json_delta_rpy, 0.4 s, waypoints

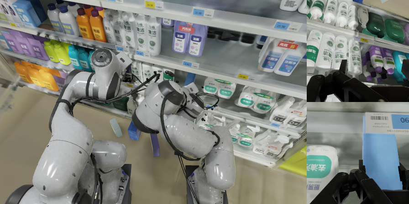R 541 -187 530, 70 -25 -67, 32 95 -2, 49. L 350 181 833, 49 2 -87, 1 100 2, 89. Camera -319 -20 1559, 60 4 -80, 3 -100 -3

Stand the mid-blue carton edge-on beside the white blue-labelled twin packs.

{"right": {"position": {"x": -5.5, "y": 5.5, "z": 62.5}, "rotation": {"roll": -0.2, "pitch": -3.4, "yaw": 0.5}, "grip": 0.10}, "left": {"position": {"x": 19.8, "y": 2.6, "z": -69.9}, "rotation": {"roll": -0.1, "pitch": 5.5, "yaw": -2.0}}}
